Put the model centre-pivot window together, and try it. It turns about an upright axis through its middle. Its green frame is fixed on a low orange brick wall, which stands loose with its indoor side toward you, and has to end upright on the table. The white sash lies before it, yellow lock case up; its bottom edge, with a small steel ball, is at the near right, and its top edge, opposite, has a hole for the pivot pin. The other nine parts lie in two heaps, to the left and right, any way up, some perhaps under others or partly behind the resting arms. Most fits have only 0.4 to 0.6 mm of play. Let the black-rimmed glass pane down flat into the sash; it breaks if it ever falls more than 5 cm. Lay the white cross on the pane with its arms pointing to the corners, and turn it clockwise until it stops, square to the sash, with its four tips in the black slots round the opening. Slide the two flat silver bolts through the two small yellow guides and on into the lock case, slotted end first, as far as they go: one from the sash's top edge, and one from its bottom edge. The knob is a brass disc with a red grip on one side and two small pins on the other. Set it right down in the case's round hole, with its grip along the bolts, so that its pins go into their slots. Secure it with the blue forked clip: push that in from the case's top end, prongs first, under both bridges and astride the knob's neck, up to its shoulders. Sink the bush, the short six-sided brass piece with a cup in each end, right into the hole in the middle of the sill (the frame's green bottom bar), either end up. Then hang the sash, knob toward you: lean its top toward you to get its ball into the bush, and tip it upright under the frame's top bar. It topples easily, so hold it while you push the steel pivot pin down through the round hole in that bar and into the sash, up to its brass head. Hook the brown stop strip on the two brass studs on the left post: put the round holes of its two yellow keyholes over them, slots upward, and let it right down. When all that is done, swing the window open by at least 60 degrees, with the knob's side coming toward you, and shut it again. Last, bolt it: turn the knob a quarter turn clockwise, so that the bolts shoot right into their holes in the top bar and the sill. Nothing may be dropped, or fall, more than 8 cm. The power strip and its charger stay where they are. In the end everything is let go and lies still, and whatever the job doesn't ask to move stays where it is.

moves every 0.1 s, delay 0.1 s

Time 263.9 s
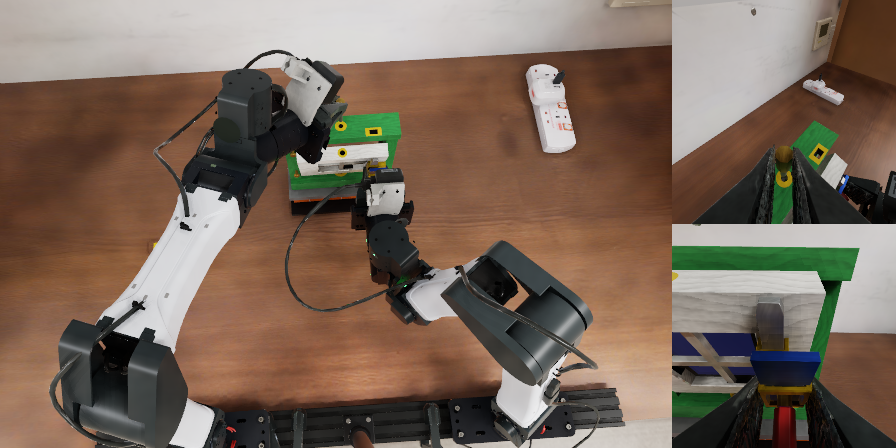C569 R517690351492510599600499508030 L502655359566537565570500428012

R501501498
R501502498
R501502498
R501502499
hold
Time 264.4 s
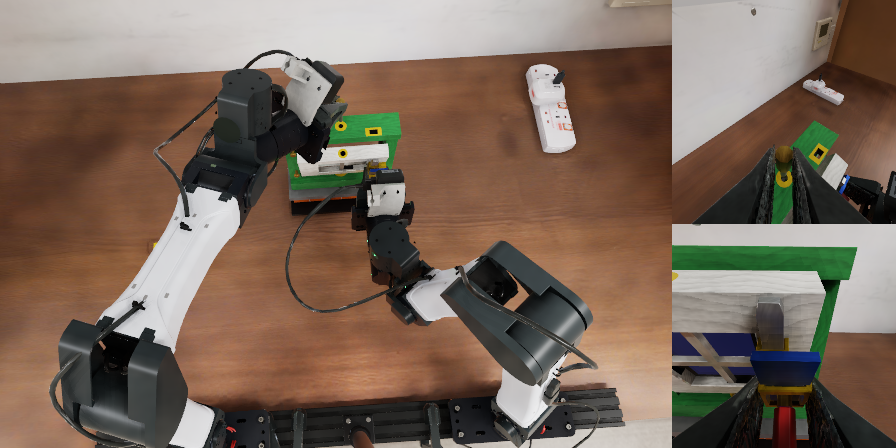C569 R517691351492510599600499508030 L502655359566537565570500428012

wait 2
R500502500
R500504500500500501490
R500506500
R500508500499500501490
R500508500
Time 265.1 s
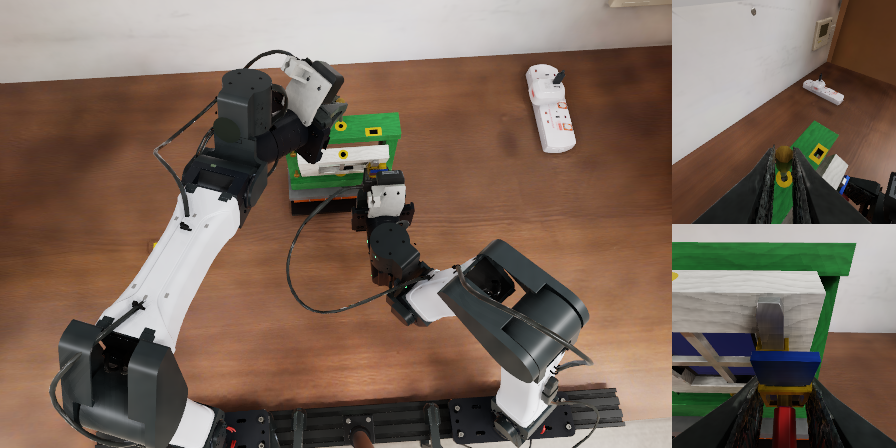C569 R517691351492509599600499508030 L502655359566537565570500428012

R499507501
R500505501
R500504500
R500502500
R500502500
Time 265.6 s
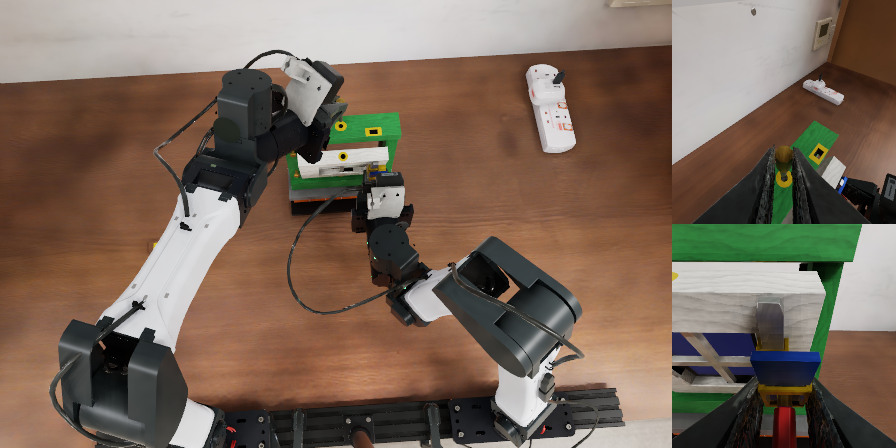C569 R517693351492509599600499508030 L502655359566537565570500428012

R500502500
R500503500
R500502500
R500502500
hold
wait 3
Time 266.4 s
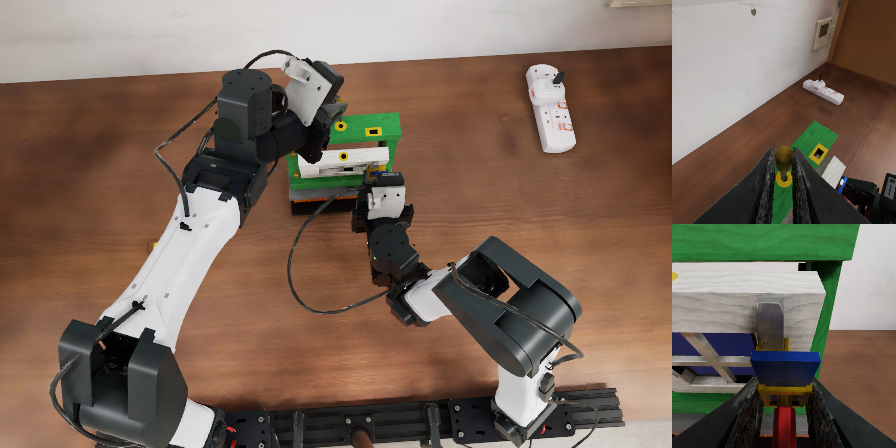C569 R517693351492509599600500508030 L502655359566537565570500428012

hold
R499501503494500499490
R498500507490500498490
R498497509487500499490
R498498509486499500490
R499498508490499500490
R498498507491498499490
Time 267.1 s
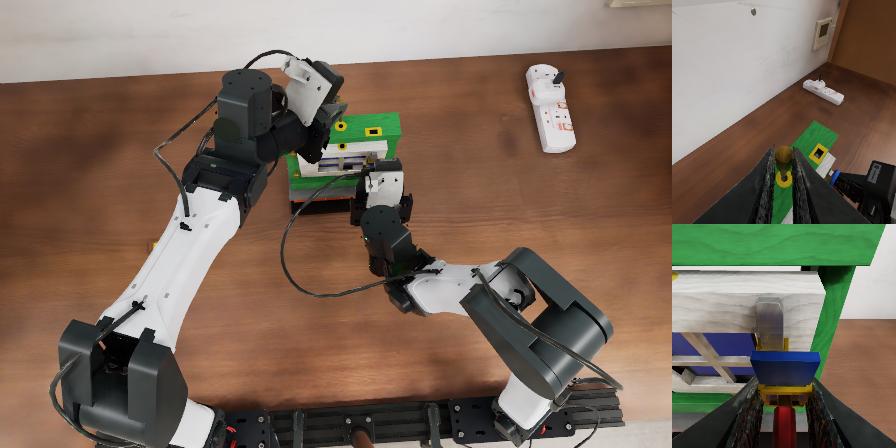C569 R517692353493523597600500507030 L502655359566537565570500428012

R498498508490498499490
R498498508489498499490
R498498508490498498490
R498499506494498498490
R498499504497498499490
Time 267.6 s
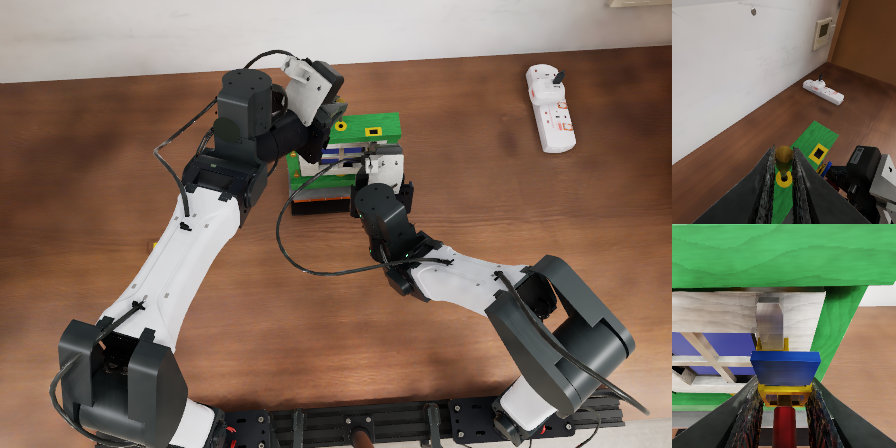C569 R517692355493535593600501507030 L502655359566537565570500428012

R498500503
R498500503
R498500503
R498500503
R498500503
R498500502
R498500502
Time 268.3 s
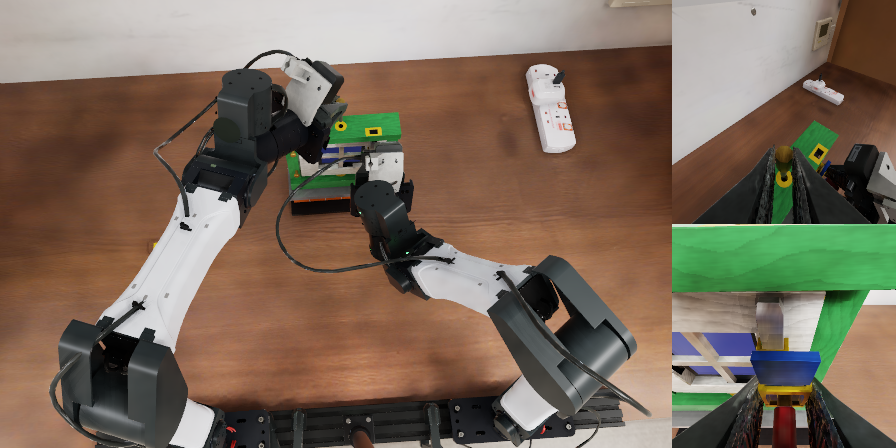C569 R517692355493537593600501507030 L502655359566537565570500428012

R498500502
R498500503
R498500502
R498500502
R498500503498498498490
R497499503497498498490
R497499504497498497490
R497499504497499497490
R497499503498498497490
R498499502499498497490
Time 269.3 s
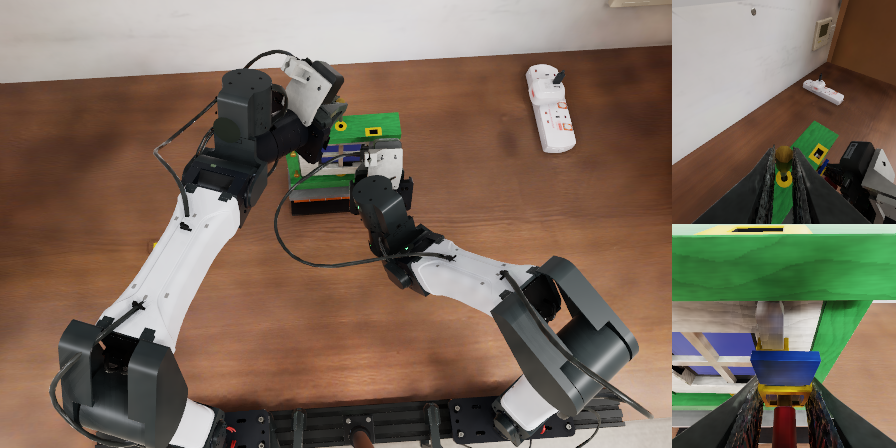C569 R516691356494539592600500507030 L502655359566537565570500428012

R498500502499498498490
R498500502499498498490
R498500502499498498490
R498500502499498498490
R498499502499498498490
R498500502499498497490
R498500502499499497490
R498500502499499497490
R498499502499498497490
R498499502499498497490
R498500502499498498490
R497499502 L500502500
R498500502499498497490 L500504499499500501490
R498499502 L500506499
R497500502499498498490 L499508498
R498500502499498498490 L499508498
R498500502499498497490 L500506499
R497500502499498497490 L500503500
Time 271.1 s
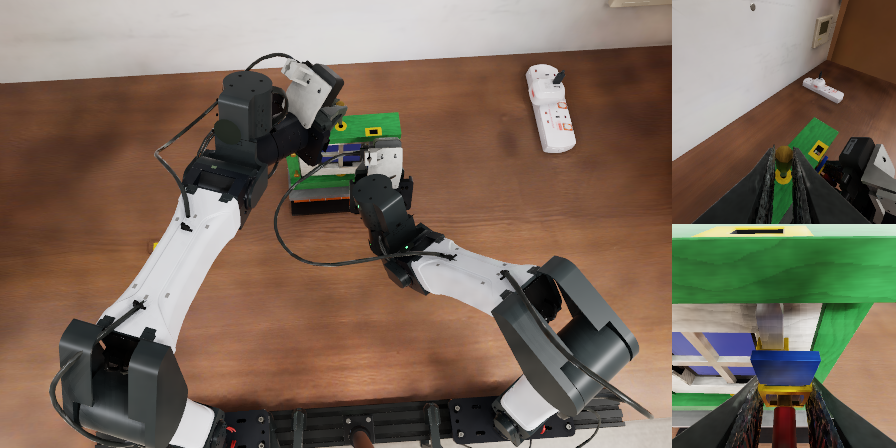C569 R516691356494540592600500507030 L502656358566538564570500428012

R497500502499498497490 L500502500
R498500502499498497490 L500503500
R498500502499498497490 L500503500
R497500502499498498490 L500503500
R498500502499498497490
R498500502499498497490
R497499502499498498490
R497500502499498498490
R498500502499499497490
R498500502499498497490
R498499502 L500502500
R498500502499498497490 L500503500
R498500502499498498490 L500503500
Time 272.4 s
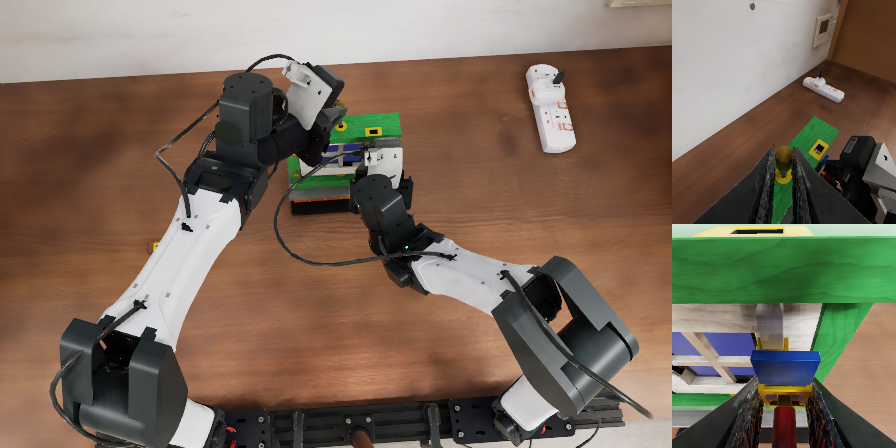C569 R516691356494540592600500507030 L502657358566538565570500428012

R498500502499498498490 L500503500
R497500502499498497490 L500503500
R498500502499498497490 L500504500
R498500502 L500505500501500499490
R498500502499498497490 L500506501
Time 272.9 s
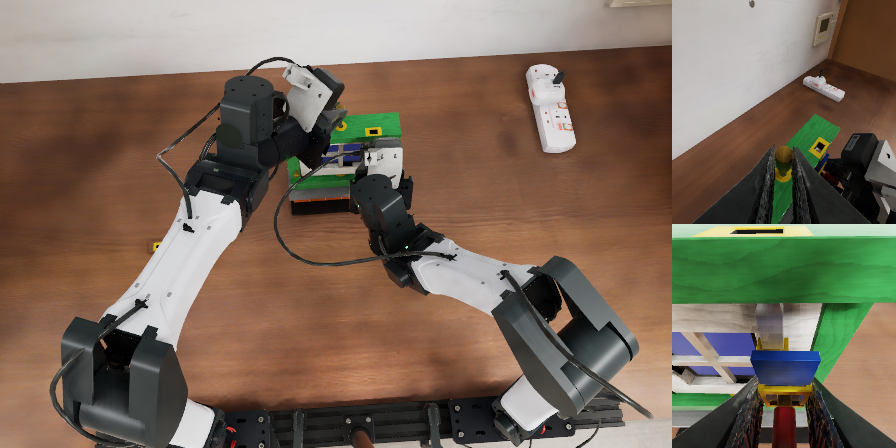C569 R516691356494540592600500507030 L502658358566538565570501428012

R498500502499498497490 L500509500
R498499502499498497490 L500510500
R498499502499498497490 L500512500
R498499502 L500513500
R498499502 L500514500
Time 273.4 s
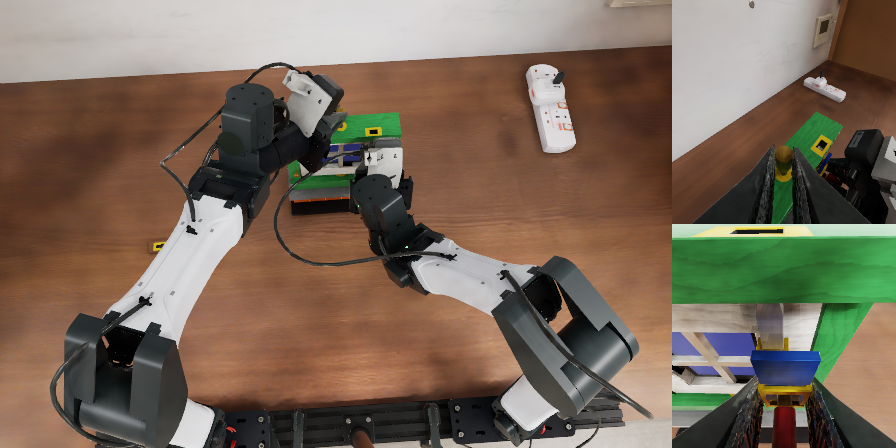C569 R516691356494540592600500507030 L502660358566536566570502428012

R498500502 L500516500
R498500502499498498490 L500517501
R497500502499498497490 L500518501497500501490
R498500502499498497490 L500518501496500501490
R498500502499498497490 L500520501496500501490
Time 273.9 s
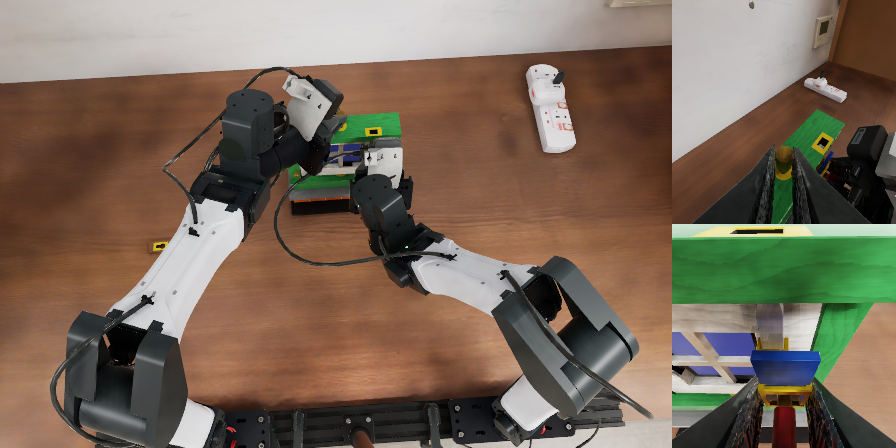C569 R516691356494540592600500507030 L502661358567534566570503428012

R498499502 L500523501496500501490
R498500502499498497490 L500524501496500501490
R498500502 L500524501495499501490
R498500502499498497490 L500524501494500502490
R498500502499498497490 L500524501494500502490
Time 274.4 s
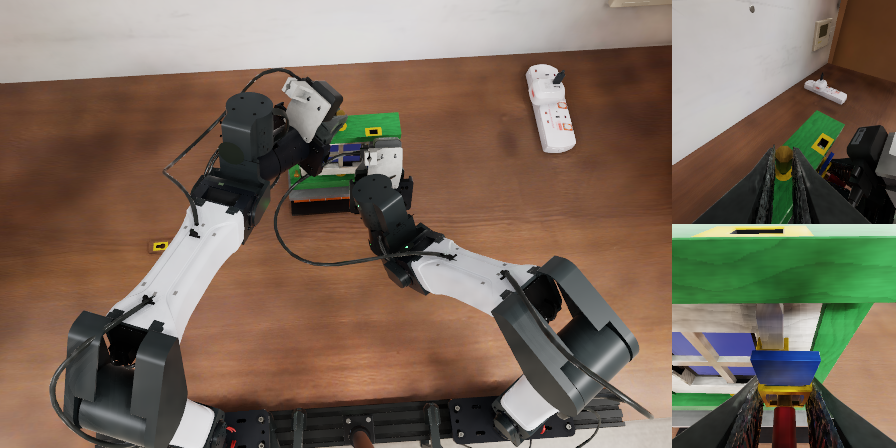C569 R516691356494540592600500507030 L502661358567533567570503428012

R498500502499498497490 L500523501494500502490
R498500502499498497490 L500523501494500502490
R498500502499498497490 L500523501494500502490
R498499502499498497490 L500523501494500502490
R498500502499498497490 L500522501495500502490
R498500502 L500522501495500502490
R498500502499498497490 L500522501495500502490
R498500502499498497490 L500522501495500502490
R498500502499498497490 L500522501495500502490
R498499502 L500522501495500502490
R498499502499498498490 L500522501495500502490
R498499502 L499522501495500502490
R498500502499498497490 L499522501495499502490
R498500502499498497490 L500500500500500500490
R497500502499498497490
R498500502
R498499502
R498500502499498497490 L499504502497500501490
R498500502 L498507503494500502490
R496500501500498497490 L498505503495500501490
R495500499500498496490 L498503503497500501490
R495501499501498496490 L498500502
R495500499501498495490 L498500502
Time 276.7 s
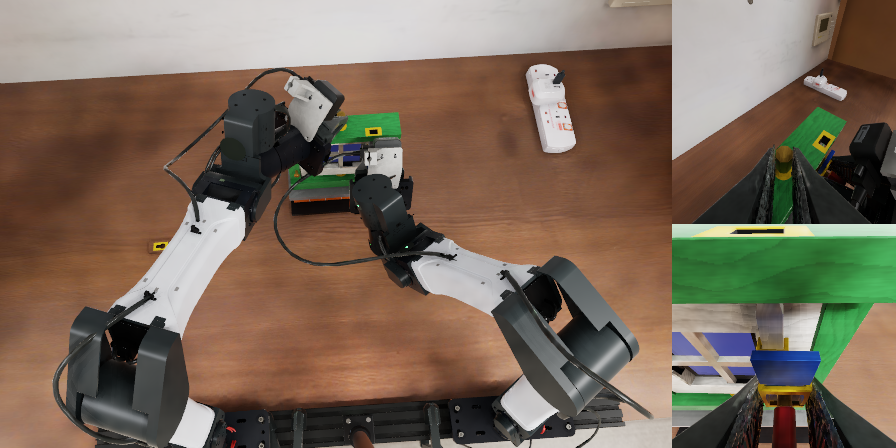C569 R516691356494540592600500507030 L502663359567535565569502428012

R496501499501498495490 L498500502
R496501499501498496490 L498500502
R496501499501498496490 L499503501
R496501499501498496490 L500506500
R496501499501498496490 L500506500
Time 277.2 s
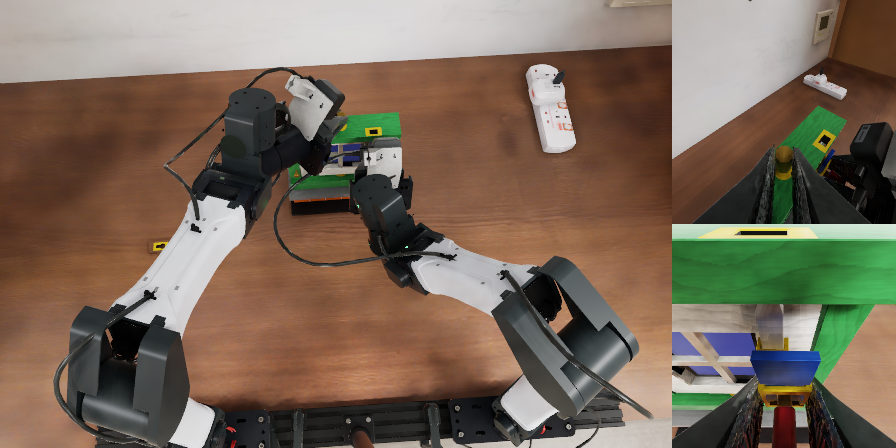C569 R516691356493540592600500507030 L502663359567536565569502428012

R496501499501499496490 L499510500
R496501499501499496490 L499513500
R497501499501499496490 L500513500
R496502499501499496490 L500516500
R496501499501499497490 L499519500
R497501499501499496490 L499519500
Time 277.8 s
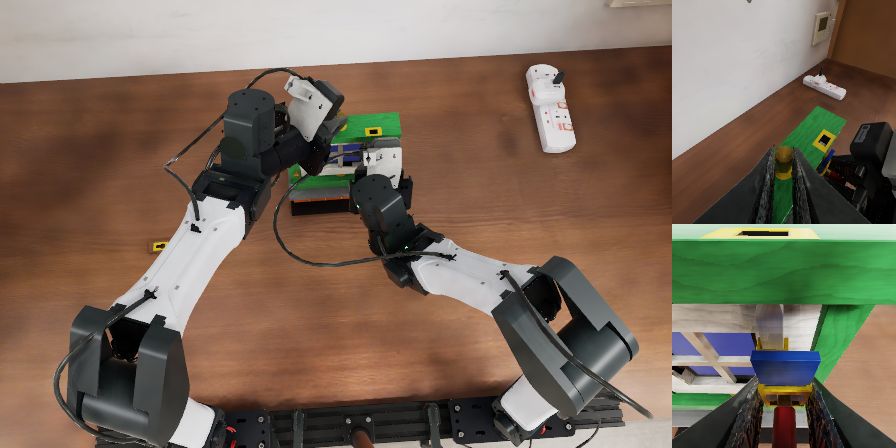C569 R516691356494539592600499507030 L502663359567535565569502427012

R497501499501499496490 L498518500497499500490
R497501500501499497490 L498518501496498501490
R497501499501499497490 L498518501496498501490
R496501499501498496490 L498518501497498501490
R496502499501498496490 L498518501497498501490
R496502499501498496490 L498518501496498501490
R496502499500499496490 L498518501496498501490
R497502499500499496490 L498518501496498501490
R496501500501498497490 L498518501497498501490
R496501500501498497490 L498518501496498501490
R496501499500498496490 L498518501496498501490
R497501499500499496490 L498518501496498501490
R496501500501499497490 L498518501496498501490
R496501500501499497490 L500513500497498501490
R496501499500498496490 L501509500498498501490
R496502499500498496490 L502507500
R497501499501499497490 L502507500
R497501499502499497490 L502506500
R497502499502499497490 L502506500
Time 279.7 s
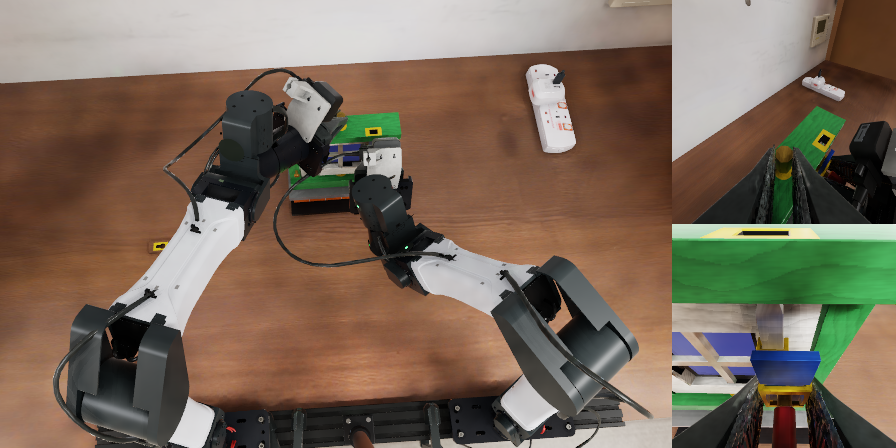C569 R516691356494539592600499507030 L502663359568534565568502427012

R497502498502499497490 L502505500
R497502498502499497490 L501502500
R497502498501499497490
R497502498501499497490 L502504499
R497502498501499497490 L501507499
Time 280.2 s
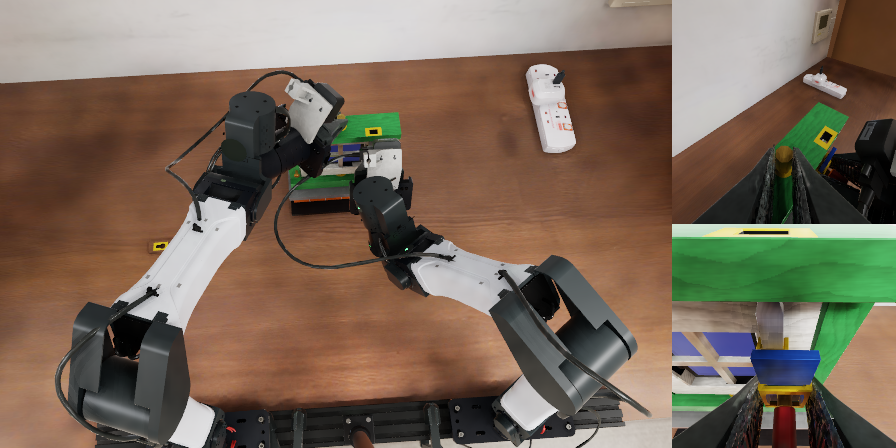C569 R516691356493538592600499508030 L502665359567536565569502428012

R497502498501499497490 L501508499
R497502498501499497490 L502510499
R497502498500499497490 L501513499
R497502498500499497490 L501513499
R497502498501499497490 L501513499
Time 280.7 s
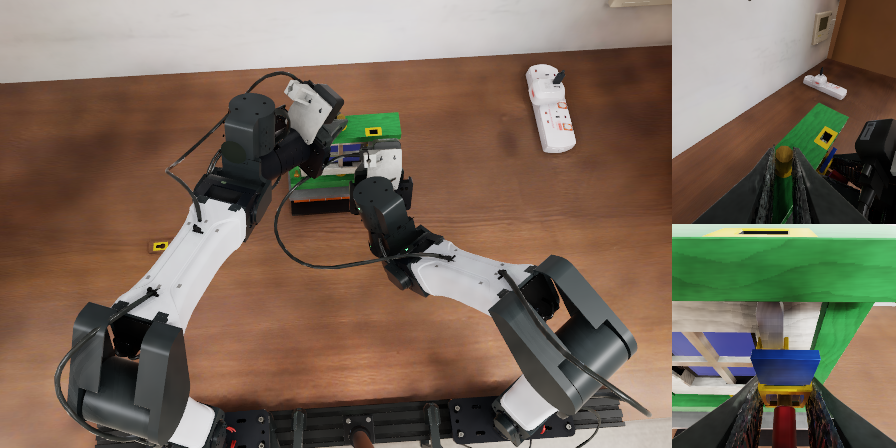C569 R516691356493538592600499508030 L502665359567535565569502428012

R497502498501499497490 L501513499
R497502498500499497490 L502513499
R497502498500499497490 L501513499
R497502498500499497490 L501513499
R497502498500499497490 L502513499
R497502498500499497490 L502513499
R497502498500499497490 L501513499
R497502498500499497490 L501513499
R497502498500499497490 L501513499
R497502498500499497490 L502513499
R497502498500499497490 L501513499
R497502498500499497524 L501510499498499501523
R497502498500499497524 L501507499498499501523
R497502498500499497520 L501502499499500501517
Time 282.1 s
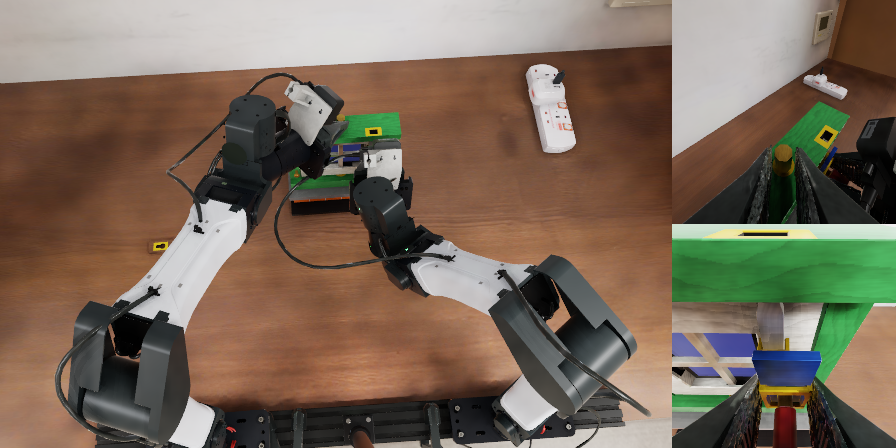C569 R516691356493537592600499508032 L502665359567535565569502428017

R498503498500499497500 L501495499
R499503499 L502493499
R501502499 L502493499
R502502499 L502493499
R502501500 L502493499
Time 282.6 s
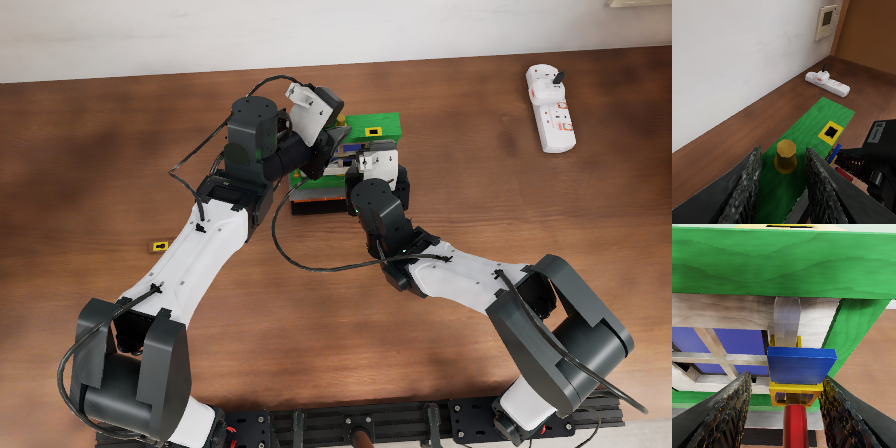C569 R515691356492537593600498509052 L502667359566537566570501429034

R502501500 L502493499
R502501500 L502493499
L502493499
L502494499
L502494499
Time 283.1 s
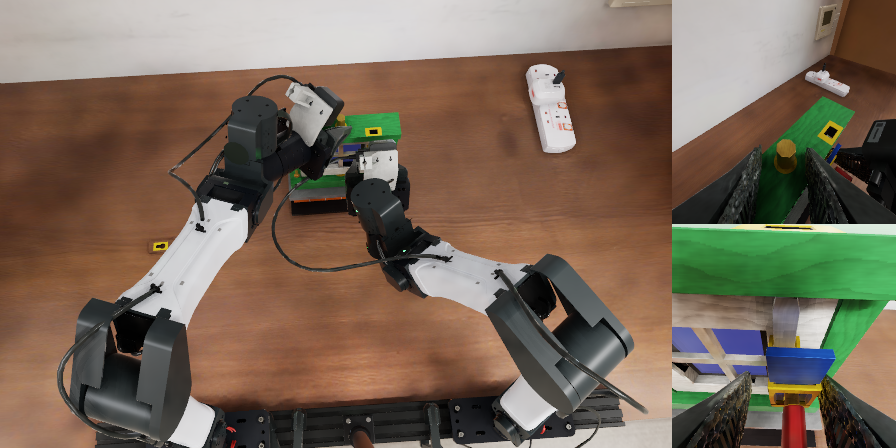C569 R515691356493537593600497509052 L502667359566537566570501429034

L502494499
L501495499
L501495499
L501495499
L501495499
L501496499
L501496499
L500496500
L500496500
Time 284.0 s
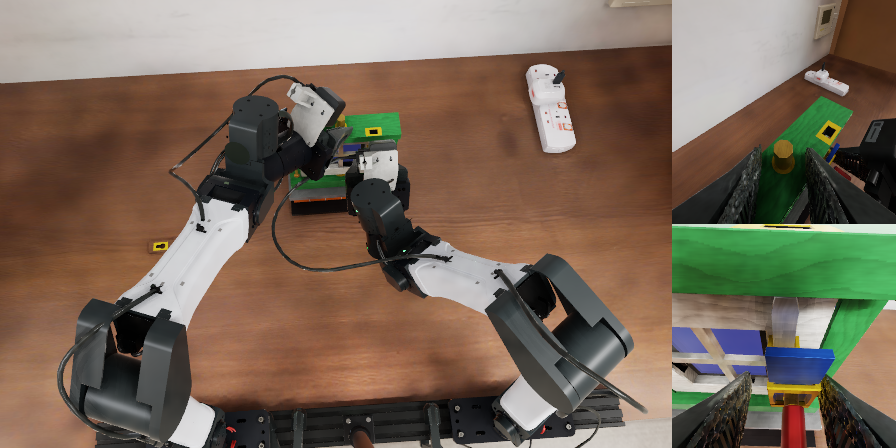C569 R515691356493537593600497509052 L502667359566537565570502428034

L500496500
L500496500
L500496500
L499496500
L498496501
L498496502
L498497502
R501492489500500501500 L491488497
R502484479501500502500 L485480493
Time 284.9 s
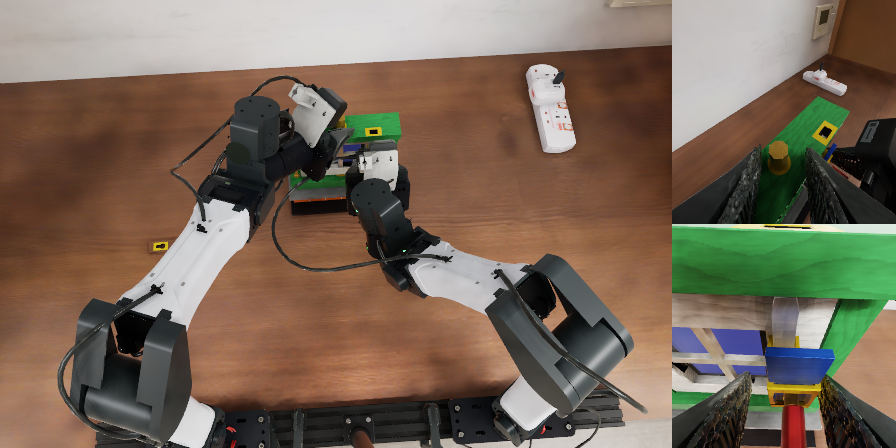C569 R515691356493537593600497509052 L503667358567537565569501428034

R503476468 L481469487501499499506
R503466464503501504500 L475462485502498499506
R504469468503502504500 L476465488502498499500
R518479474498503500500 L476476492497494497500
R532488479493504495500 L475488495492491496500
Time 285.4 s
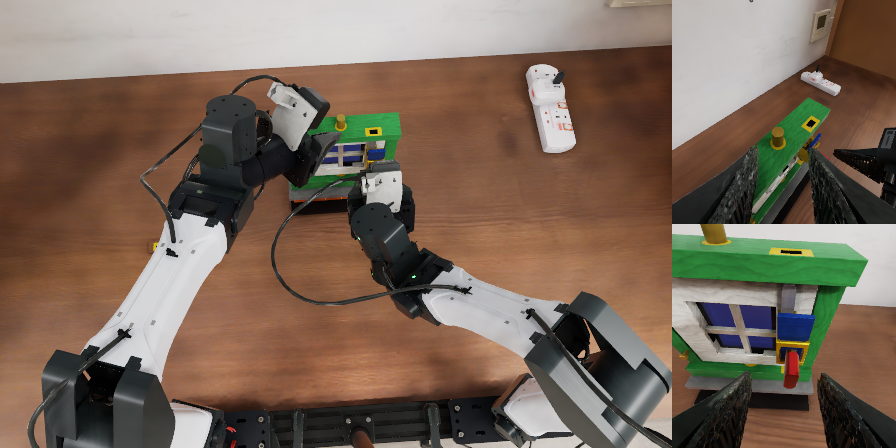C569 R516687343492540592599495511052 L496658351566539564570500428039

R532489486493503496500 L477494498490490496500
R534482495493503498500 L476504498487488495500
R537481499490502497500 L475513497484486494500
R537485500488501498500 L473514498483484493500
R531483501489499501500 L473514499483482493500
